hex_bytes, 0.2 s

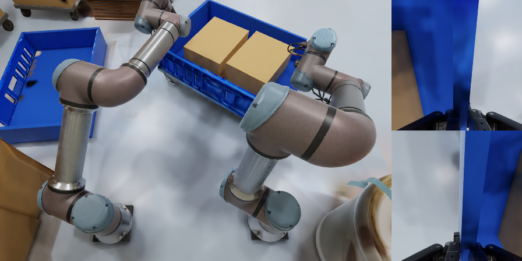R 468 790 721, 25 90 35, -81 0 59, 9. L -107 789 1033, 26 90 35, -81 0 59, 10. Camera 1012, -2 87 49, 100 2 0

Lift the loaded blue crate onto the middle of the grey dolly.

83D7C67E2821803818FFD7F17C6807812813822FFF
